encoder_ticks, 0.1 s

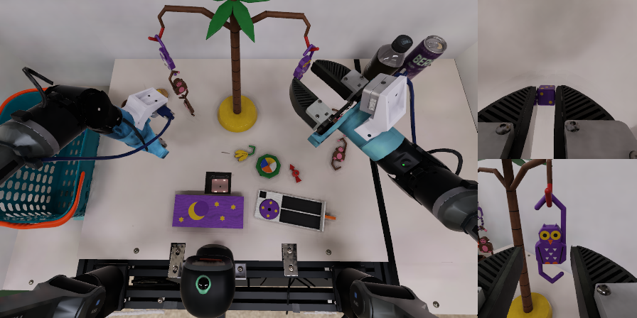R joints -7 88 -36 -56 -63 35, 394 -147 244, 74 67 0, 67 -74 0, 45. L joints -14 100 -65 -5 51 27, 338 193 56, 14 -10 -99, -61 -79 -1, 15. Camera 140 -27 583, 28 1 -96, 1 -100 -1
1967,3045,1643,1408,1328,2451,45,1885,3182,1313,1993,2629,2360,15

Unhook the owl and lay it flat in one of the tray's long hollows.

1983,3054,1627,1430,1348,2446,43,1746,3171,1327,1974,2654,2434,11
